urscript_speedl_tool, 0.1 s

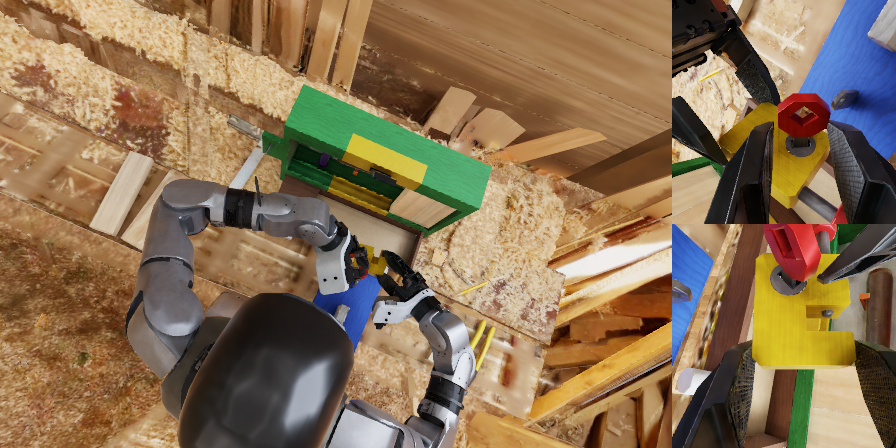R 215 738 102, -49 45 74, 4 -84 54, 50. L 161 723 88, 60 72 -35, -79 59 -13, 28. Camera 857, 16 96 23, 99 -16 0

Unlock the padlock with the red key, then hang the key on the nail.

speedl(in_tool([0.002, 0.009, -0.001, -0.03, 0.00, 0.00]), a=5) # right
rq_move(229) # right
speedl(in_tool([0.001, -0.005, 0.005, -0.71, 0.03, 0.21]), a=5) # left
rq_move(255) # left
